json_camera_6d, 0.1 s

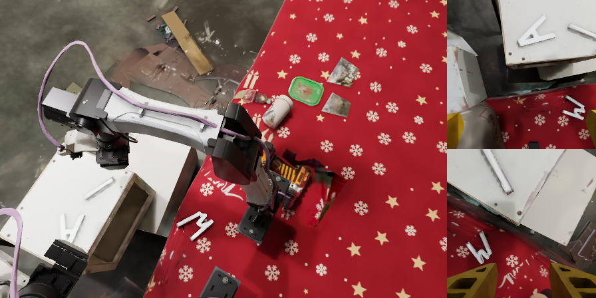R -260 11 670, -22 37 90, -17 -92 34, 39. L -304 230 472, -40 11 91, 48 -82 30, 94. Camera 1180, 0 -36 -93
{"right": {"position": [-0.260, 0.011, 0.670], "rotation": [-0.961, 0.080, -0.266, -0.171, -0.925, 0.340], "gripper": 0.039}, "left": {"position": [-0.304, 0.230, 0.472], "rotation": [-0.784, -0.556, -0.276, 0.477, -0.824, 0.304], "gripper": 0.094}}

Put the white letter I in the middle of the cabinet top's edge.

{"right": {"position": [-0.305, 0.042, 0.694], "rotation": [-0.895, 0.347, -0.280, -0.422, -0.863, 0.278], "gripper": 0.038}, "left": {"position": [-0.304, 0.230, 0.472], "rotation": [-0.784, -0.556, -0.276, 0.477, -0.824, 0.304], "gripper": 0.094}}
